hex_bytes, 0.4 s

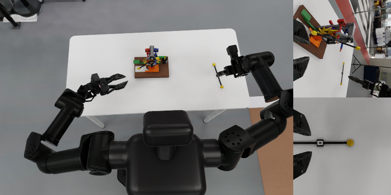R 472 1179 527, -4 97 25, 98 -2 21, 33. L -130 1066 446, 83 33 44, 47 -1 -88, 27. Camera 1250, -1 95 30, 100 1 0

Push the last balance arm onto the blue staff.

81480B8837FC7DE803A68800800800800800800B49
